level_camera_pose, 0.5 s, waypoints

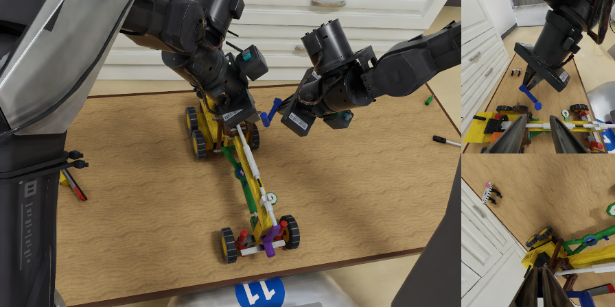R 157 501 465, -34 81 48, -42 33 -84, 7. L 87 452 412, 59 78 24, 29 7 -96, 32. Camera 992, 10 81 57, 99 -12 0
R539625366466581548458533416007 L522613353559578524529507404032

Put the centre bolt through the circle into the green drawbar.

R539625366467581548458533416000 L526620355558578524527508404032
